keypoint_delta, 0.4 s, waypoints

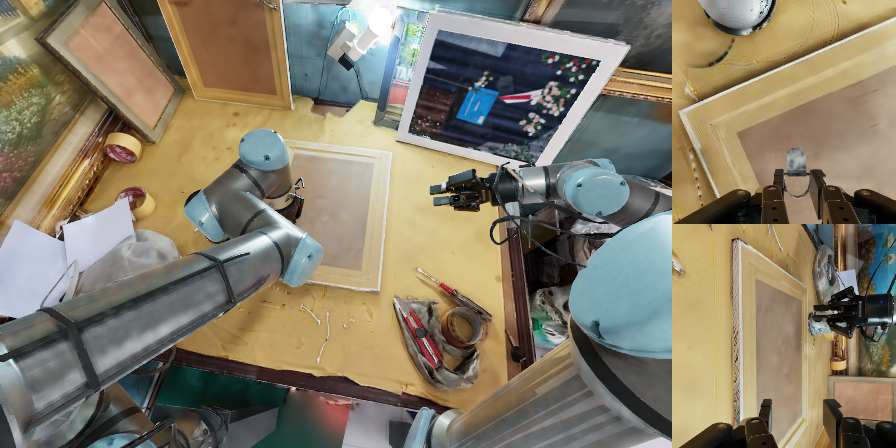R 239 626 403, -90 42 14, -42 -91 7, 45. L -119 698 340, 0 100 -1, 53 1 85, 25. Camera 776, 0 89 46, 100 0 0

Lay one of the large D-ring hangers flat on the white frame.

R500500500499496501502504500 L519545515488500478515500521
